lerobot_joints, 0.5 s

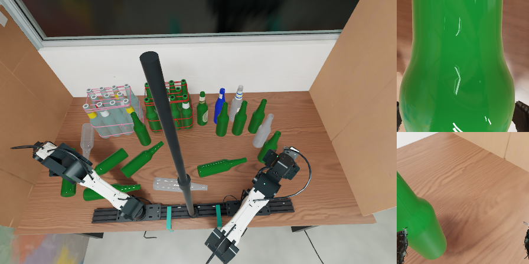R joints -44 20 27 -32 -2 0, 164 -406 218, 66 -62 -42, -68 -73 1, 91. L joints 58 128 96 -53 -5 47, 217 638 32, -3 12 -99, 20 -97 -12, 90. Camera -200 -23 1008, 55 -1 -84, -4 -100 -1
{"right_j1.pos": -44.3, "right_j2.pos": 20.4, "right_j3.pos": 26.6, "right_j4.pos": -32.1, "right_j5.pos": -2.1, "right_j6.pos": 0.0, "right_grip.pos": 98, "left_j1.pos": 58.1, "left_j2.pos": 128.3, "left_j3.pos": 95.7, "left_j4.pos": -53.2, "left_j5.pos": -5.1, "left_j6.pos": 47.0, "left_grip.pos": 98}

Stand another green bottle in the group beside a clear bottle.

{"right_j1.pos": -44.3, "right_j2.pos": 20.4, "right_j3.pos": 26.6, "right_j4.pos": -32.1, "right_j5.pos": -2.1, "right_j6.pos": 0.0, "right_grip.pos": 98, "left_j1.pos": 58.3, "left_j2.pos": 128.1, "left_j3.pos": 95.0, "left_j4.pos": -52.5, "left_j5.pos": -4.8, "left_j6.pos": 47.2, "left_grip.pos": 55}
